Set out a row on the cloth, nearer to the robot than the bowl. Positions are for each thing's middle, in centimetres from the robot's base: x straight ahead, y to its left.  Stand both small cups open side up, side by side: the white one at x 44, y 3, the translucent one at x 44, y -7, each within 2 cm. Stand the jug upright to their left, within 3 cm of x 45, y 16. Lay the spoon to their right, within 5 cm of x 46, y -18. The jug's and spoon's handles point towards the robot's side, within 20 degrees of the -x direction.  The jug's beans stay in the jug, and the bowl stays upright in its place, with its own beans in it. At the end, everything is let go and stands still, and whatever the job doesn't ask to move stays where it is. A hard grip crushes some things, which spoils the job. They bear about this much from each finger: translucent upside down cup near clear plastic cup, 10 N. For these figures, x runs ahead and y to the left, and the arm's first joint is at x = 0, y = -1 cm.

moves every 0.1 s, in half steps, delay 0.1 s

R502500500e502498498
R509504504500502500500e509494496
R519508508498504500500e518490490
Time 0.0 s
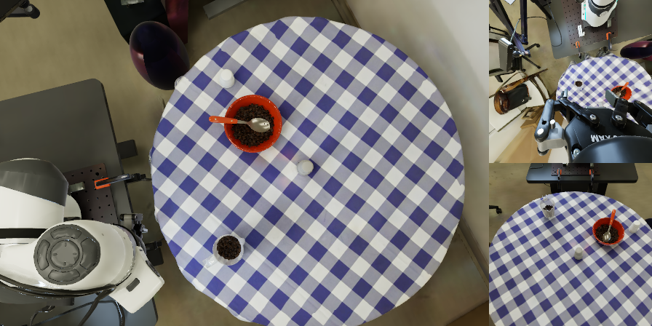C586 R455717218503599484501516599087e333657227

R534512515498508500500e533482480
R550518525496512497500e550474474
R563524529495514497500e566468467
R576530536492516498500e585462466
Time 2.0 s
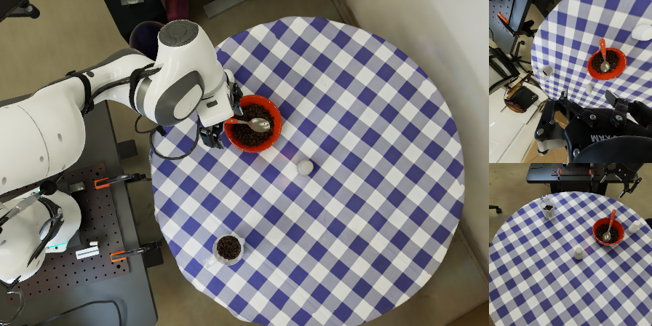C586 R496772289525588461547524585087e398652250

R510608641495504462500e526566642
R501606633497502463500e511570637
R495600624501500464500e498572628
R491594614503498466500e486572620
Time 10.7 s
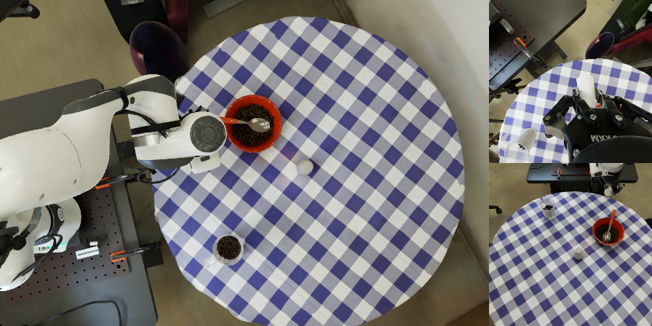C586 R465796286473595514547500588039e403651243

R451540431524506542490
R463562443526506544490
R478588467524506544490
R495606483520506543490
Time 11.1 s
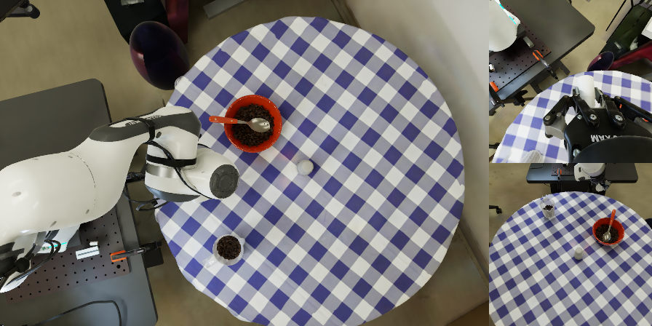C586 R455800274452583527547498588039e411654241

R507618495518506542490
R512624500516506542490
R514624503515506538490
R516624503514506533490
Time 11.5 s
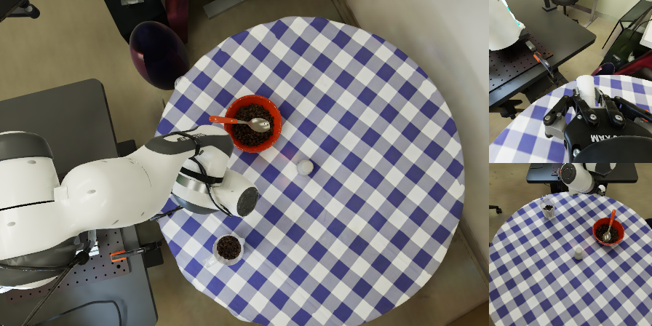C586 R454813273437570535547498588039e428666243

R516602503508506522490
R514580503503506515490
R512550502498506508490
R509528504497506504490
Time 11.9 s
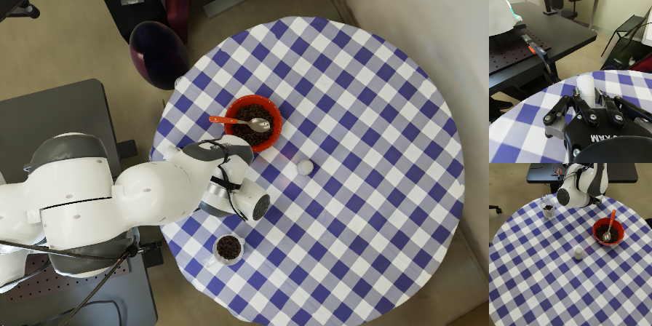C586 R455825273431562538547498588039e440678244

R508516502497506504490
R506512499497508504490
R505512497495508503490
R503514496495508503490
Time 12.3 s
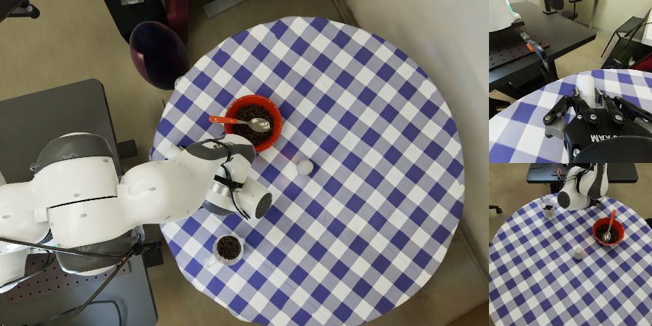C586 R456825274432562538547498588039e441680244

R501514494495506503524
R501514494495504503524
R501506494492504498524
R502494498491502492517
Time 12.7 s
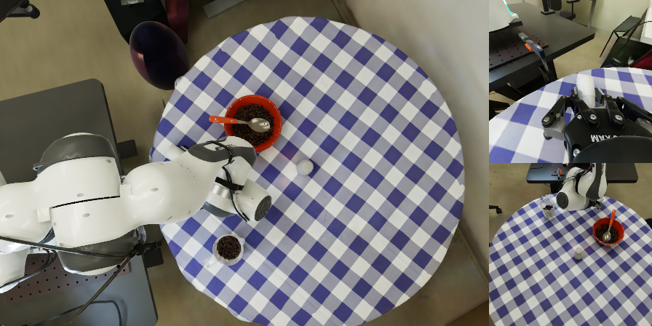C586 R456827274432562539549499587055e441680245

R504480499486500481508
R502468500480500467500
R496466501474500458500
R490464500469500451500
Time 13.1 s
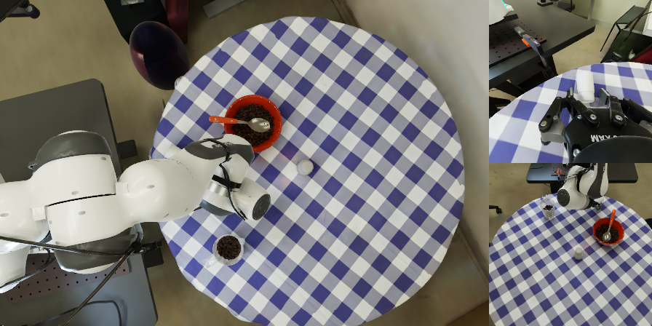C586 R459827274439571536550499587063e437676246

R484468497468500448500
R481474494468500448500
R482476490470500449500
R482480488470500449500
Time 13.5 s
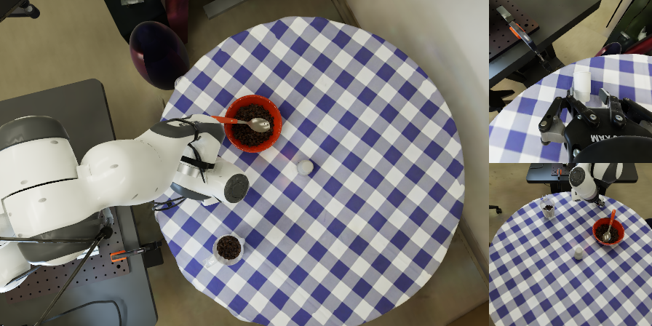C586 R460826274456586525550500587063e428668250

R484480487472500447500
R486480489472498447500
R487480491472498447500
R489478494472498449500
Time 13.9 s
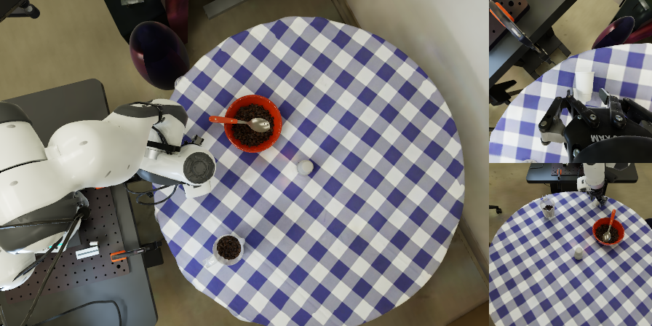C586 R460826273483598509550501586063e419663256

R489480496472498449500
R491480494472498449500
R493482493472496447500
R497486493472494447500
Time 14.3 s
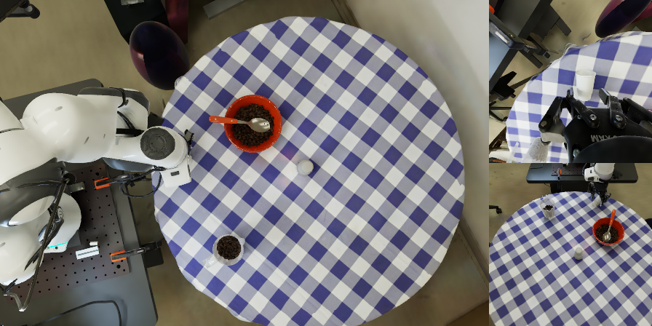C586 R459825273507600495552501585063e410663267

R500492492472494449500
R502494490470496449500
R506500489468496446500
R510502490469494445500
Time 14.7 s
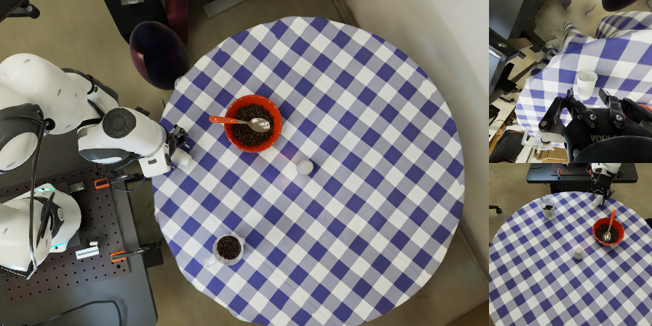C586 R458825272529594482552501585063e397670283

R516506493470494447500e352630635
R522510492472494449500
R526508495478494459500
R527504497482494468500
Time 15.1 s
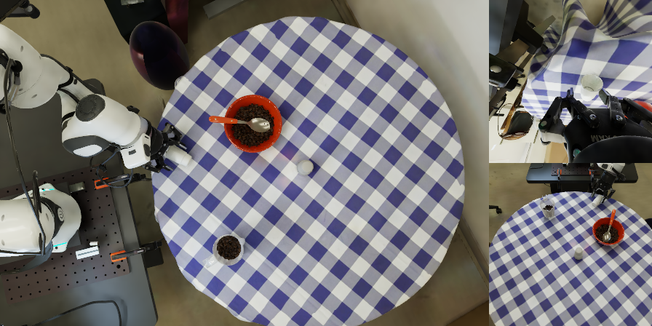C586 R457826272546584471552501585063e380683298

R525500497488494479500
R521496498492496488500
R515494499497496493500
R510492500e498500500
